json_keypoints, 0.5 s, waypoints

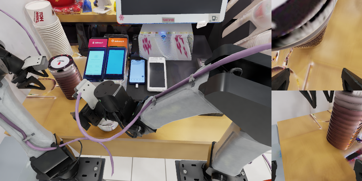R 182 200 144, 38 86 -35, 91 -41 0, 89. L 297 399 131, 10 -44 -89, -97 -24 1, 66. Camera -83 -1 561, 62 4 -79, 3 -100 -2
{"right": {"points": [136.1, 97.1, 185.8, 132.2, 222.2, 144.3, 231.8, 177.4, 143.9]}, "left": {"points": [285.3, 451.3, 238.1, 255.4, 388.2, 131.4, 339.2, 409.3, 130.4]}}

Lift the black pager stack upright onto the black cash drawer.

{"right": {"points": [136.0, 97.2, 185.8, 132.3, 222.2, 144.2, 231.8, 177.4, 144.0]}, "left": {"points": [326.3, 440.0, 239.0, 283.8, 371.5, 134.6, 391.0, 393.9, 133.7]}}
